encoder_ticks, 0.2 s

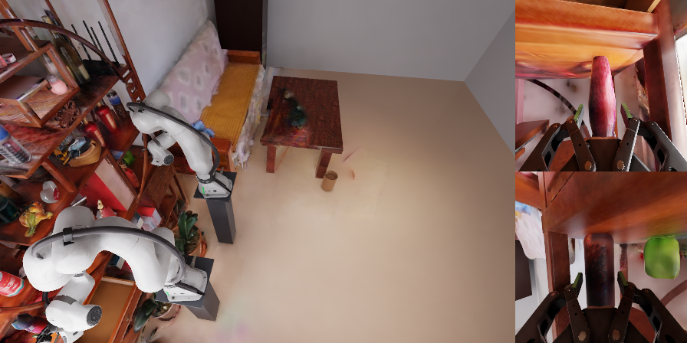R joints 13 23 -27 -150 -155 123 7, 491 -543 219, 73 -60 -33, 63 77 0, 74. L joints 11 15 26 -146 -145 131 -16, 487 583 246, 88 15 -45, -16 99 2, 79. Camera -463 607 1499, 9 -62 -78, -99 -15 0
2193,2305,1737,344,286,3444,2129,74,2168,2221,2340,382,397,3536,1871,79

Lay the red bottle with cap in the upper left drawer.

2189,2338,1734,383,278,3458,2144,75,2162,2245,2328,420,390,3562,1841,78
